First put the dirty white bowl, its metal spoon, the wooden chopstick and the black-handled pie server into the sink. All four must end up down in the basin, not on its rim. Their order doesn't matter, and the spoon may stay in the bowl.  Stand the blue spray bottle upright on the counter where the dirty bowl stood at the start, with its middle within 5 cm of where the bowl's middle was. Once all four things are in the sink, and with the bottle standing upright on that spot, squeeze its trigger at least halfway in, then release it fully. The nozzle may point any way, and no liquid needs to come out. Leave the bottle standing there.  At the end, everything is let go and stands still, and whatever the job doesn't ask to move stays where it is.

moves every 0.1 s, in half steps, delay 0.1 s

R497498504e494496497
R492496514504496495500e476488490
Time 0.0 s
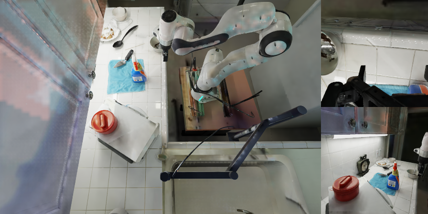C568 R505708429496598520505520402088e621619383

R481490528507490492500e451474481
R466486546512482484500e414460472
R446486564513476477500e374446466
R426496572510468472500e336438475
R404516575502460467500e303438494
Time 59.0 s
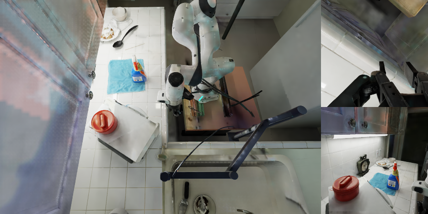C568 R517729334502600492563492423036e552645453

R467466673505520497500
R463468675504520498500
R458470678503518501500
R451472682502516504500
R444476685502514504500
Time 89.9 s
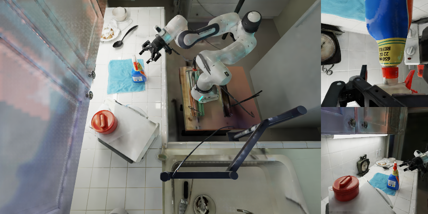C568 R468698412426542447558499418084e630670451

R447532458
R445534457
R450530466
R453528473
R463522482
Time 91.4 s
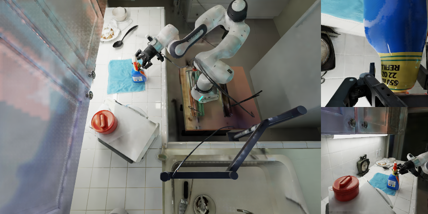C568 R455706403426543448559502419058e610659460

R493500492495502498460
R493500492495502498460
R493500492495502498460
R493500492495502498460
R495500491
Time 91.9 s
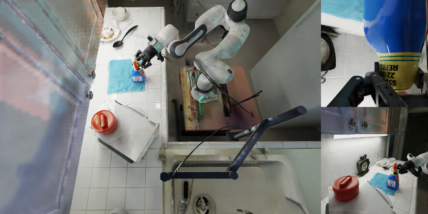C568 R455706403426542448558502419050e610659460

R496502493
R499502494
R499502494
R500502496
R502502495
R502502495
R502502495
R502502495
R502502495
R501490497
R500478500
R501458506
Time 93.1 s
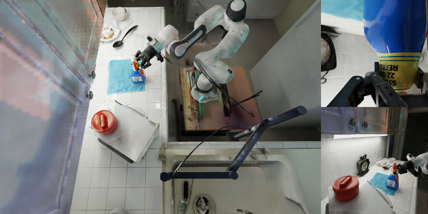C568 R454706403426542448557500418050e609659460

R504438511
R505426522498502501490
R507416535497504504490
R508432523497502506490
R508448507497498506490e532538501
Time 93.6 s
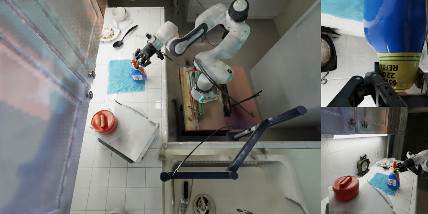C568 R455703404427546449557499418050e611658459

R506456499495498507490e523540505
R503456496495498507490
R500454500494498510490
R501454502494500510490
R499454503495500512490
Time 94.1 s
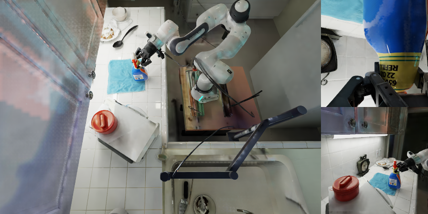C568 R456703404428547449558499418050e612659459

R499454503495500512490
R499454503495500512490
R499454503495500512490
R499454503495500512490
R499454503495500512490
R500458504496500509490
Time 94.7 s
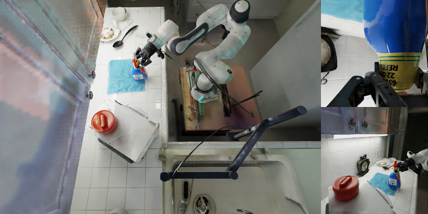C568 R455702404428546448558499418050e612660459

R500466504498500508490
R501478506
R503488505
R503494505
R502496504
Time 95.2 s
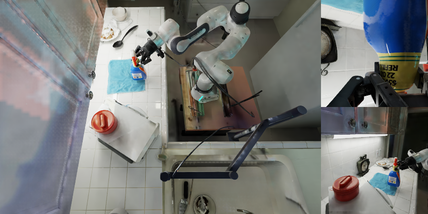C568 R455697404426542447558499418050e614663459

R502496504
R502496504
R502496504
R502496504
R502496504
R503498505
R503500505
R502500504
hold
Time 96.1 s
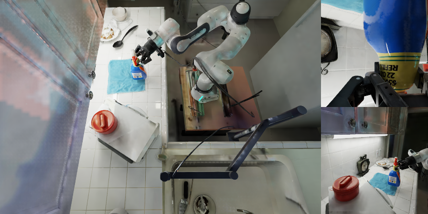C568 R455697404426542448558500418049e614663459

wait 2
R507502512
R512502526500496500490
R518502545
R523498558498494501490
R530494572496492502490
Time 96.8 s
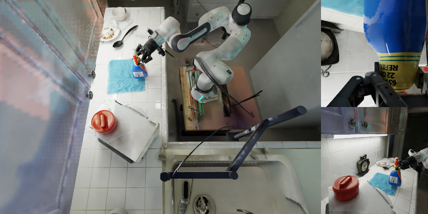C568 R457698408427544448558500419049e617666458

R536494578495490503490
R543492591496486505490
R546490598494484506490
R551490611494482506490e538554482
R554490621492480507490e527532483
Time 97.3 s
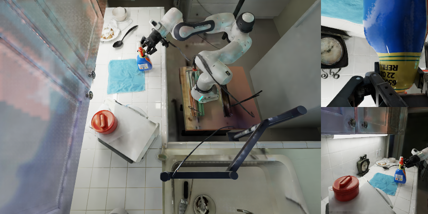C568 R465700427430546445562500422049e627678455

R557492626494480506490
R557496630495478503490
R553496622495478503490
R547496611495478503490e480472513
R537496594493480504490e473460517
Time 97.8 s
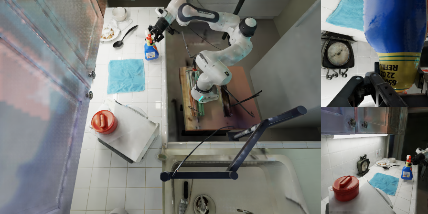C568 R477701454435545439569500427049e631684452

R531502581495480503490
R521514568496480500490
R516522559496482497490
R511524549496484497490e458438523
R509524541496486497490e460434519
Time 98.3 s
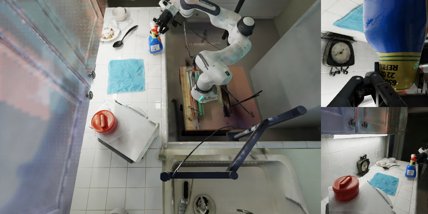C568 R485701470439543433574501433049e629684454

R507524530498488496490
R509524525500490496490
R508524514500490496490
R506526506498492496490e478442505
R502526499498492496490e480444504
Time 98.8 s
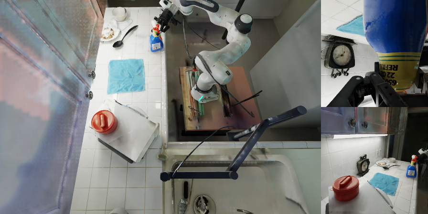C568 R487705477440542432576501435049e626682456

R500526496497492495490
R500514496498496496490
R500508496
R502508495
R502508495
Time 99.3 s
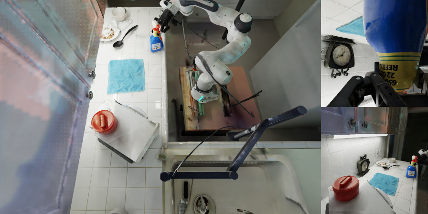C568 R487707478441541431576501435049e626680456

R502508495
R502508495
R502508495
R500508496
R500506496501498493490
R498506496501498493490
R498506496502500495490
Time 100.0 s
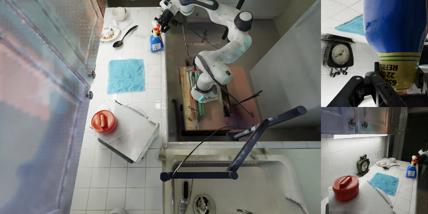C568 R487707478441540430577501436049e625677456

R498508496
R499508498
R499508498
R499508498
R499508498500500496539
R499508498500500496539
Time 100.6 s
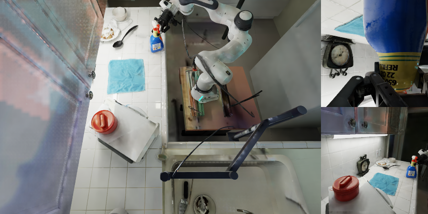C568 R487707478441541430577501436049e625676456

R499508498500500496539
R499510498503500496531
R505512504503506496522
R510510510503512496513e517478481
R518506513501520497500e537480468
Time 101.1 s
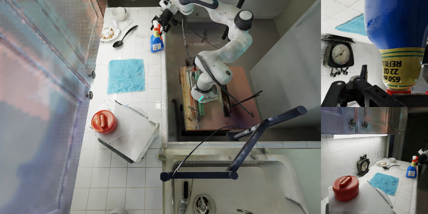C568 R487706478440540430576500435086e625675456

R530502513498526496500
R541496508497532499500
R547486502494536501500
R544472489491534505500
R540460481489530508500
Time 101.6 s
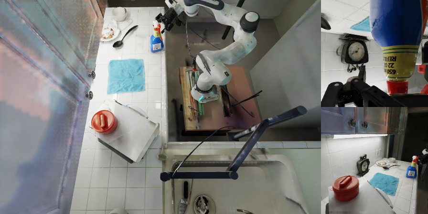C568 R491704483429538441564501423088e633673449

R529454473490522510500
R519450469491518512500
R511452469492512511500
R504454470492508511500e528520469
R502474478495502507500e517516481
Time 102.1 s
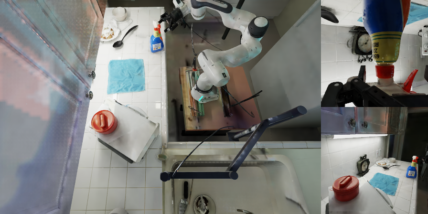C568 R497698481420532449554499416088e642673439

R501494486497500504500
R500502488
R500502491
R500502491
R500500491
R500500491
R500500491
R500500491
R502498495
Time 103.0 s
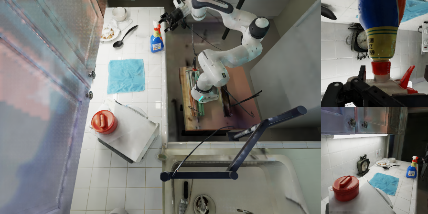C568 R497697480420530448554498416088e643673438

hold
hold
hold
R498500496503506501500
R493500492503510501500
R483500482502512499500
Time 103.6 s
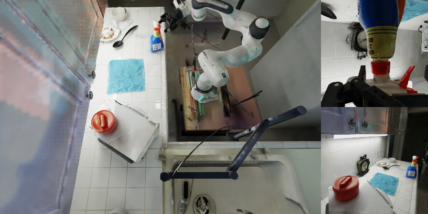C568 R496697479419529449553499415088e643673438

R475500475500514500500
R468498470501510497500
R465498469501508497500
R464496472500504496500
R466496475
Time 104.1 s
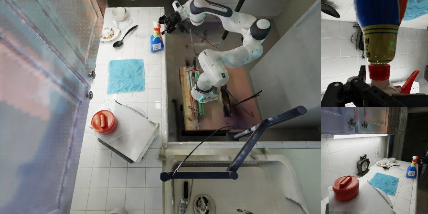C568 R491697475415528455547500412088e644674436

R468494479
R468496483
R475496488
R485496492502500495500
R490498503502500495490
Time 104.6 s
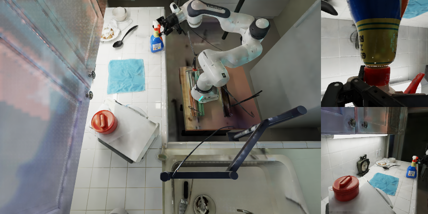C568 R487697472415528455546500411088e643674438

R493498508502500495490
R493498517502500495483
R493500524502500495491
R493500529502500495483
R491502525501500493490
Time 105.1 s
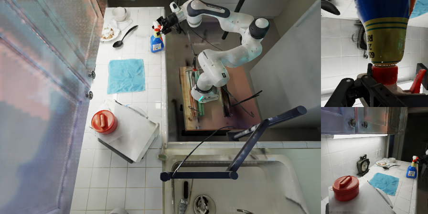C568 R486697473414528456545500411068e643674438

R494504522501500493481
R493506517501498493489
R499506510500498496490
R501506502500496496493
R501506502503496496493
